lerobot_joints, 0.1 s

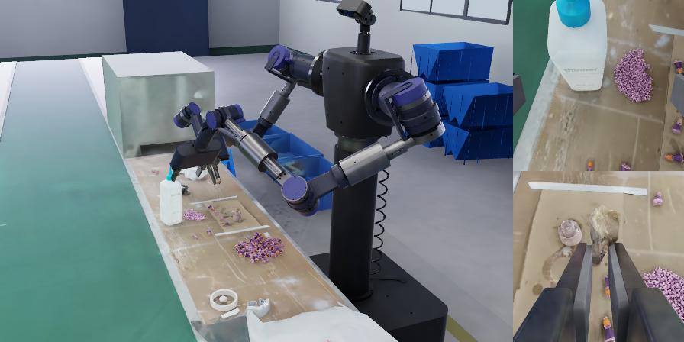R joints 118 -73 -80 -94 64 114 -64, 411 -197 131, -8 70 -71, 100 10 -1, 9. L joints 28 94 -43 -72 -49 75 7, 545 -106 200, 16 -61 -77, -97 -24 -1, 87. Camera 944 1675 877, -32 -88 -34, -94 35 0
{"right_j1.pos": 117.8, "right_j2.pos": -73.4, "right_j3.pos": -79.5, "right_j4.pos": -93.8, "right_j5.pos": 63.9, "right_j6.pos": 113.5, "right_j7.pos": -64.0, "right_grip.pos": 10, "left_j1.pos": 28.2, "left_j2.pos": 93.7, "left_j3.pos": -42.9, "left_j4.pos": -71.6, "left_j5.pos": -49.2, "left_j6.pos": 75.3, "left_j7.pos": 6.8, "left_grip.pos": 97}

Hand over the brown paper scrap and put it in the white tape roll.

{"right_j1.pos": 120.8, "right_j2.pos": -77.4, "right_j3.pos": -83.5, "right_j4.pos": -93.1, "right_j5.pos": 60.5, "right_j6.pos": 112.0, "right_j7.pos": -61.3, "right_grip.pos": 6, "left_j1.pos": 34.6, "left_j2.pos": 88.4, "left_j3.pos": -44.1, "left_j4.pos": -84.8, "left_j5.pos": -49.0, "left_j6.pos": 77.9, "left_j7.pos": 6.2, "left_grip.pos": 55}
